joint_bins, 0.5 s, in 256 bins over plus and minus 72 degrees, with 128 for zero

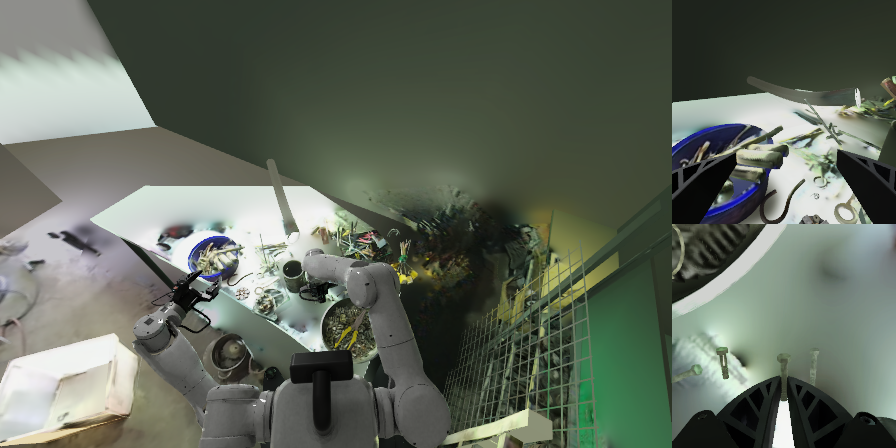R joints 21 -103 -64 -68 14 -39 30, 459 29 29, 1 0 -100, -17 98 0, 4. L joints 83 -70 -138 -104 8 39 -76, 463 426 212, 90 -33 -27, -34 -94 1, 90. Camera -84 -28 1147, 64 -2 -77, -4 -100 -1

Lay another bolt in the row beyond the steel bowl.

123 131 132 130 123 130 132 0 128 128 128 128 128 128 128 255
